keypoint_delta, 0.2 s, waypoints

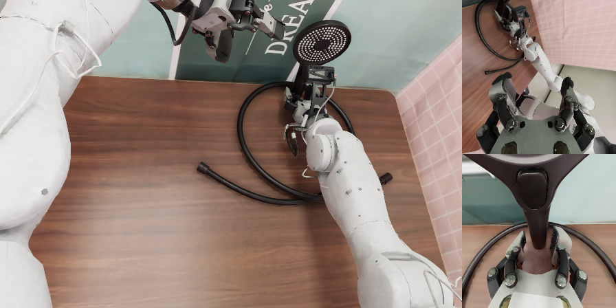R 382 829 570, -10 45 89, 99 3 10, 51. L 162 492 419, 83 55 0, 54 -81 -22, 90. Camera 871, 23 89 41, 97 -25 0

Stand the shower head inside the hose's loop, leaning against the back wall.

R500502499495498499504497501 L500500500503497498498504500
